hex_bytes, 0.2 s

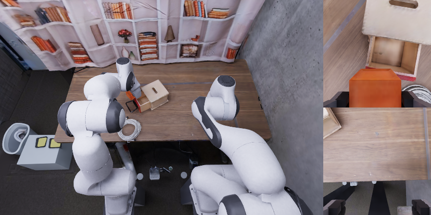R 250 848 459, -1 100 4, 100 1 -1, 78. L -206 981 686, 0 100 0, 64 0 -77, 54. Camera 1162, 0 87 50, 100 0 0

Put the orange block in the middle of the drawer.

8008008008008008000009639257FB7F480896C652
